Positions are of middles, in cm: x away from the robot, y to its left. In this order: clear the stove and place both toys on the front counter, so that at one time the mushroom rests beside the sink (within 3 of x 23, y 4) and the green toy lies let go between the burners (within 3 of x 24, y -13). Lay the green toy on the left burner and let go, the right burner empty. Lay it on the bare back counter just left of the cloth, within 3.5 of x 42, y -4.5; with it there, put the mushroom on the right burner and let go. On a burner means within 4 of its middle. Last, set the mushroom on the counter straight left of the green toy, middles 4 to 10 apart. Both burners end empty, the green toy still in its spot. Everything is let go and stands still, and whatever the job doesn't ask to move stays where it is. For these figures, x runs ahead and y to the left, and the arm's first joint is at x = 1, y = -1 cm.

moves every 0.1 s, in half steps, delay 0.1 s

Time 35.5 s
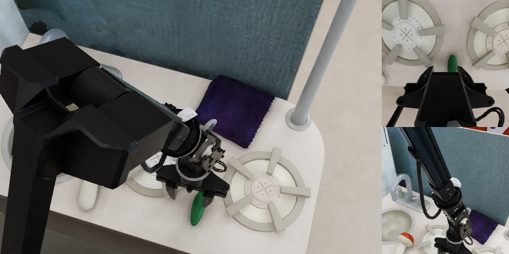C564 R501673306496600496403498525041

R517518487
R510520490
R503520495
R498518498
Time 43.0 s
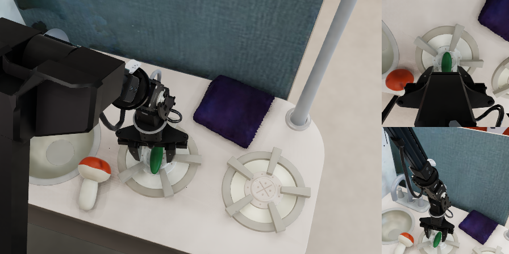C564 R487673323498600496400498506041

R503516507
R503516507
R504518509
R505518507
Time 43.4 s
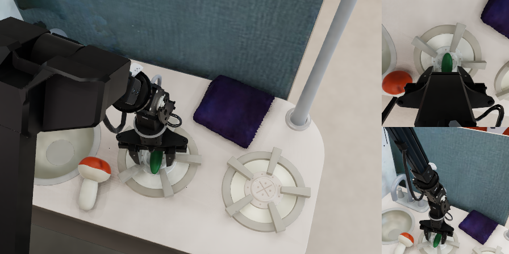C564 R487676322498600495400498506041

R503514505502506498460
R503508507502504498460
R503504507502504498474
R503504507502504498483
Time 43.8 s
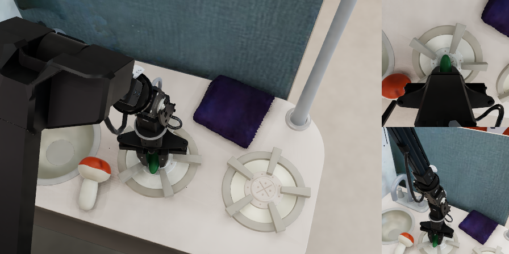C564 R487677323498600496400498508019

R503504507502504500483
R503506507502502500483
R503504505
R502504502
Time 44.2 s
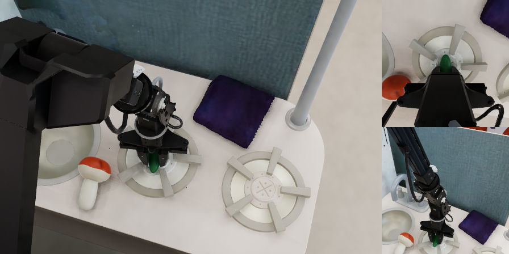C564 R487677323498600496400499509019

R502502502
R502502502
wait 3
R502488502
R500478500
R504466519502502498490
R509454535502504498490
R514458554504510499490
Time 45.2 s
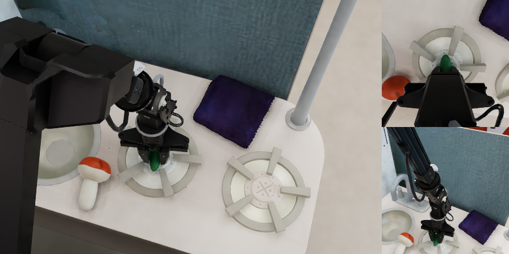C564 R487676325498600496400499510019

R514468564507512497490
R512482562507510497490
R509488559504508499490
R506502552502508500490
